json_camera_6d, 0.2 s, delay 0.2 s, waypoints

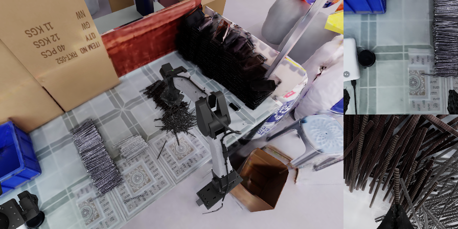R -8 -52 950, -12 43 89, 88 47 -11, 3. L -423 258 494, -26 9 96, 84 -47 28, 94. Camera 861, 0 -51 -86
{"right": {"position": [-0.008, -0.052, 0.950], "rotation": [0.467, -0.769, 0.436, 0.876, 0.471, -0.106], "gripper": 0.003}, "left": {"position": [-0.423, 0.258, 0.494], "rotation": [-0.482, -0.875, -0.047, 0.836, -0.475, 0.277], "gripper": 0.094}}

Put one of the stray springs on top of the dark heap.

{"right": {"position": [-0.007, -0.052, 0.962], "rotation": [0.487, -0.752, 0.444, 0.863, 0.491, -0.116], "gripper": 0.001}, "left": {"position": [-0.423, 0.258, 0.494], "rotation": [-0.482, -0.875, -0.047, 0.836, -0.475, 0.277], "gripper": 0.094}}
